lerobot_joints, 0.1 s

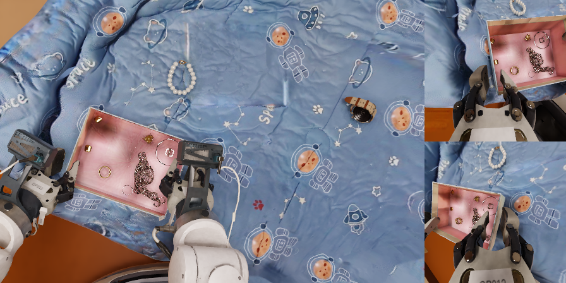R joints -103 -95 61 -108 -91 33 46, 417 -17 62, 75 12 -65, -8 -96 -27, 24. L joints 105 -72 -83 -104 68 -20 -35, 425 186 54, 68 -44 -59, -49 -87 9, 23. Camera 303 9 871, 19 -10 -98, -2 -99 10
{"right_j1.pos": -102.8, "right_j2.pos": -95.4, "right_j3.pos": 61.3, "right_j4.pos": -107.7, "right_j5.pos": -90.8, "right_j6.pos": 32.5, "right_j7.pos": 46.5, "right_grip.pos": 19, "left_j1.pos": 104.6, "left_j2.pos": -72.0, "left_j3.pos": -82.9, "left_j4.pos": -103.7, "left_j5.pos": 68.0, "left_j6.pos": -20.4, "left_j7.pos": -34.8, "left_grip.pos": 18}

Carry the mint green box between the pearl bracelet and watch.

{"right_j1.pos": -102.9, "right_j2.pos": -95.3, "right_j3.pos": 61.5, "right_j4.pos": -107.0, "right_j5.pos": -90.7, "right_j6.pos": 32.5, "right_j7.pos": 46.2, "right_grip.pos": 10, "left_j1.pos": 104.5, "left_j2.pos": -72.1, "left_j3.pos": -82.6, "left_j4.pos": -102.8, "left_j5.pos": 68.5, "left_j6.pos": -20.4, "left_j7.pos": -33.9, "left_grip.pos": 9}
